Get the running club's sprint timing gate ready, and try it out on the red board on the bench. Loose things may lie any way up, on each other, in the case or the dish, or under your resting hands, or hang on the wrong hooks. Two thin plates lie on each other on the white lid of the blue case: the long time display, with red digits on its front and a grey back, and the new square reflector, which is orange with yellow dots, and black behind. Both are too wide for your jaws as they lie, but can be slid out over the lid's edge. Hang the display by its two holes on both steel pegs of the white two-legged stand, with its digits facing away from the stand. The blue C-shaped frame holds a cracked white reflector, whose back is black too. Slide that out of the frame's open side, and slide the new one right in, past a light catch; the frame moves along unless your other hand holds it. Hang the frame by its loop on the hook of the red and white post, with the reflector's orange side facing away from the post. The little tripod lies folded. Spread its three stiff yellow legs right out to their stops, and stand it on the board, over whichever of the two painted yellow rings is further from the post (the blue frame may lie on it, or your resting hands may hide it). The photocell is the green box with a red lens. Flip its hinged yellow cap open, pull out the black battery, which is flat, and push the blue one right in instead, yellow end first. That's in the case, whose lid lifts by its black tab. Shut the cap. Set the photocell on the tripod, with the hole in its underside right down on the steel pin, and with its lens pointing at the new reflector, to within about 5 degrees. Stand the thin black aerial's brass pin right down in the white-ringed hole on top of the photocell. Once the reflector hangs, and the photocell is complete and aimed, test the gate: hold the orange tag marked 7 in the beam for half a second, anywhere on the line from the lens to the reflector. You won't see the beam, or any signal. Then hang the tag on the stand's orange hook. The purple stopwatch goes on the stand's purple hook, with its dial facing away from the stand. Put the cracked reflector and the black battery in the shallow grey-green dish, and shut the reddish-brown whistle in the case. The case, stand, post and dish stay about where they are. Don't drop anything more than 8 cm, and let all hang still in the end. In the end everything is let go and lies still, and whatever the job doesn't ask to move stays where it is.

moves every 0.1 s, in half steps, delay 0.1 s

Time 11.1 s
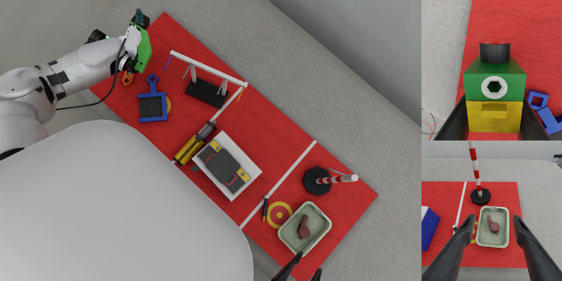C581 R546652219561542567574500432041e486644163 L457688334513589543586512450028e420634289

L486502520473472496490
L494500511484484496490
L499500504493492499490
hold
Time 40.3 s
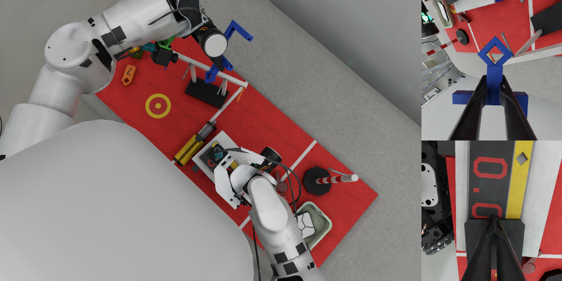C581 R511679261474594523568501573000e536637207 L504648309540581457463557573014e451616299

R494482508
R497480506
R500488503
hold
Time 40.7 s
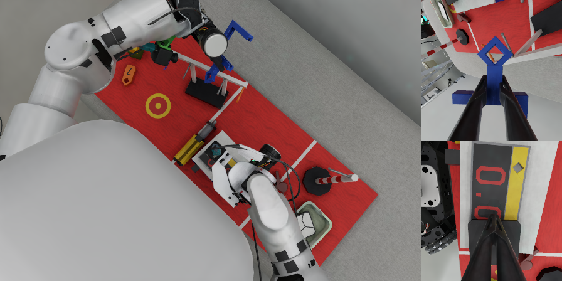C581 R510676262474594523568501573000e536636208 L504648309540581457463557573014e451616299

hold
hold
R506492497513498499514
R511486494524498499506
R518480487542496497500
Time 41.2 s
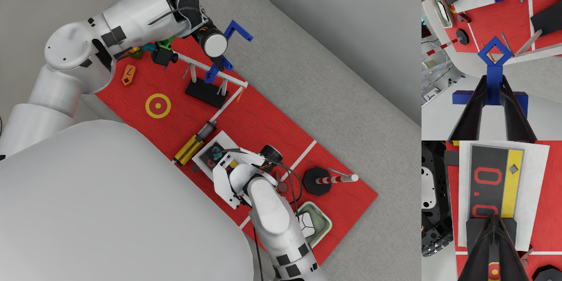C581 R511674262475592529568495574005e537636205 L504648309540581457463557573014e451616299

R527470485558494496500
R534472480559492489507
R535474482560492481507
R534482483555492471510
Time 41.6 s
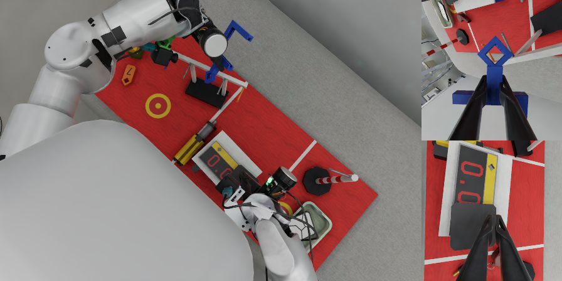C581 R517667260478573565562459567007e539634190 L504648309540581457463557573014e451616299

R534490483551492464507
R527500482548492461507
R521508479547492456500
R513516476545492458500
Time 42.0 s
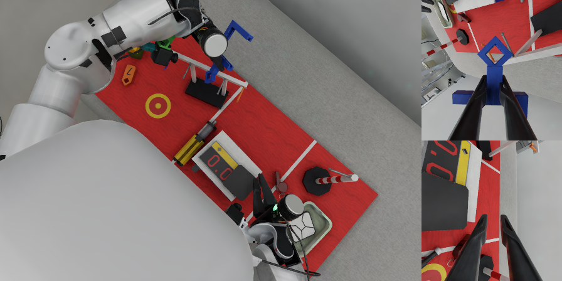C581 R524665257490544589540420544017e538633179 L504648309540581457463557573014e451616299

R507520473547494459500
R502522470544496462500
R497524472543498466500
R496518479530500479500
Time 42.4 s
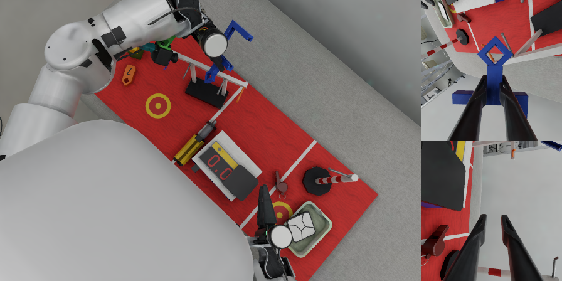C581 R527667252496511599509401512018e535636175 L504648309540581457463557573014e451616299

R494514486517500489500e473522493
R497506494509500494500e482516493
R497504497
hold
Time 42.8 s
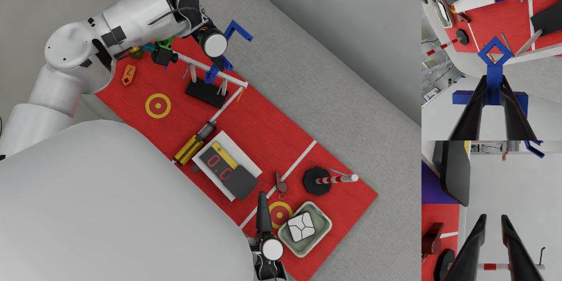C581 R526669249497500600501400500018e530640175 L504648309540581457463557573014e451616299

hold
R499520499499498499500
R496538499
R496540499
R497536500
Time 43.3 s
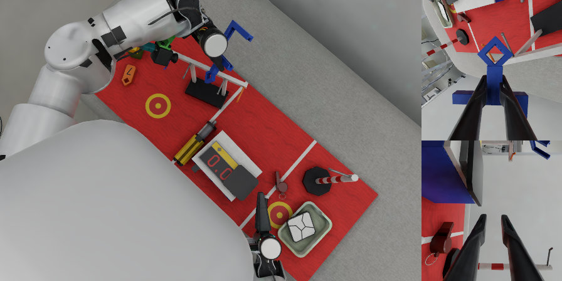C581 R526675249496500600500400500018e529642176 L504648309540581457463557573014e451616299

R491520514
R484504527e474522508
R489500528e474520508
R494502523
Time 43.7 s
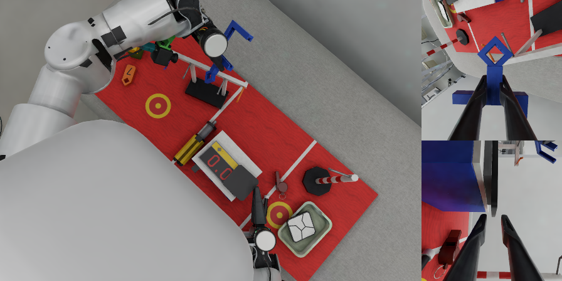C581 R524678253496500600500400500018e525646179 L504648309540581457463557573014e451616299

R497502514499498501482
R499500504500498500482
R499500501500500500494
hold
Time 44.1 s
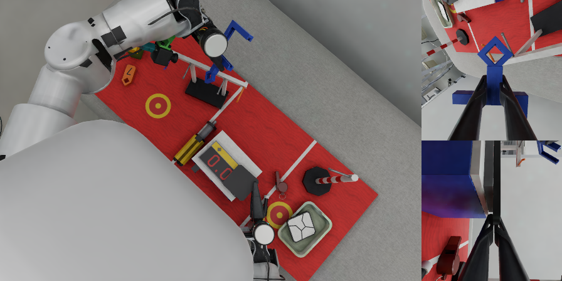C581 R524678255495501600500400501004e524647181 L504648309540581457463557573014e451616299

hold
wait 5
R500484497 L509500483
R500470494 L516502468503502500490
R504452490497502489497 L531512438507506504490
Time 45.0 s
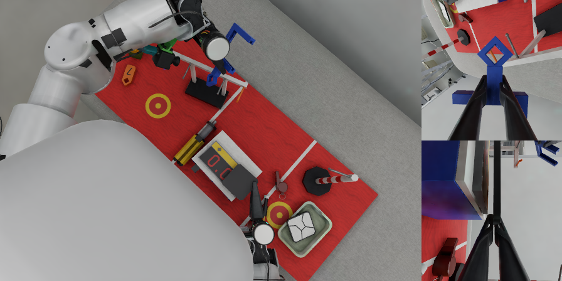C581 R523676255495501600500400501004e525646179 L505648307540581457463557573014e451617299

R504438490496504479497 L544520414507508507490
R510416490495506463497 L554530401503510511490
R514400492492510452497 L560536401500508514490e567504471
R527400502492510449497e527456476 L551530410500506511490e560502469
